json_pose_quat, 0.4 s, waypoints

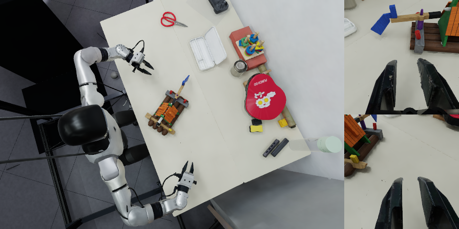R 293 -249 120, 59 72 -37, 77 -63 0, 18. L 287 252 122, 60 -71 -38, -76 -65 0, 26. Camera 240 -160 1040, 7 17 -98, 93 -37 0
{"right": {"position": [0.293, -0.249, 0.120], "rotation": [0.240, -0.749, -0.354, -0.506], "gripper": 0.018}, "left": {"position": [0.287, 0.252, 0.122], "rotation": [0.233, 0.753, -0.349, 0.507], "gripper": 0.026}}

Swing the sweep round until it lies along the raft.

{"done": true}
